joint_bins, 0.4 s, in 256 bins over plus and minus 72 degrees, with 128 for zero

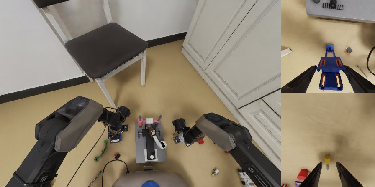R joints 17 166 -92 -19 -31 -106, 352 -261 43, 20 -35 -91, 89 46 1, 32. L joints -23 148 -94 17 23 56, 344 199 160, -4 25 -97, -98 -18 -1, 60. Camera 230 40 823, 51 0 -86, -1 -100 0

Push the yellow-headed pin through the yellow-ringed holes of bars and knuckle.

126 135 116 131 129 126 85 129 131 127 125 129 129 162
